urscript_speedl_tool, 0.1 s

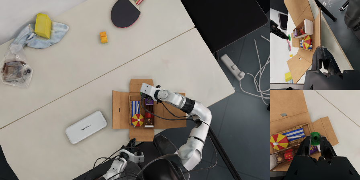R 46 1276 164, -59 78 21, 36 3 93, 21. L -4 1316 -72, 43 64 64, 0 71 -71, 2. Camera 1354, 0 99 14, 100 0 0

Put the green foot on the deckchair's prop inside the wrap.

speedl(in_tool([0.022, -0.106, 0.122, 0.58, 0.04, -0.59]), a=5) # right
rq_move(223) # right
speedl(in_tool([0.000, 0.000, 0.000, 0.00, 0.00, 0.00]), a=5) # left
rq_move(255) # left
